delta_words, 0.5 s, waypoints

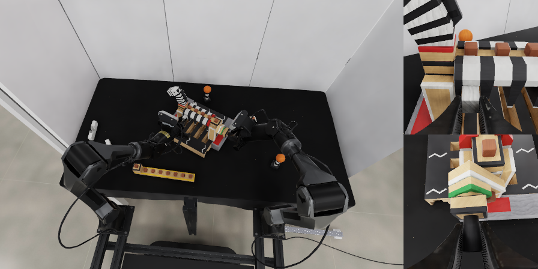R 136 778 442, -55 77 34, 54 2 84, 17. L -64 796 525, 47 35 81, 87 -1 -50, 15. Camera 922, 2 87 50, 100 -2 0

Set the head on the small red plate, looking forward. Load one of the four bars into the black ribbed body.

R right 1 down 1 tipaway 0 close 17 L up 2 away 1 tipaway 0 open 15
